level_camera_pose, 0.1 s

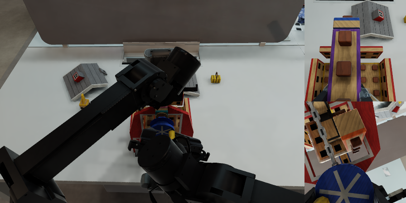R 10 455 285, -19 47 86, -93 -38 1, 59. L 9 451 421, 1 71 70, 100 0 -1, 31. Camera 701, -3 77 64, 100 3 0
R502614321481547586407462501059 L502613355501571570600500499031

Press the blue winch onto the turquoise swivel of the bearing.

R502614322481547586407462500018 L502613355501571570600500498000
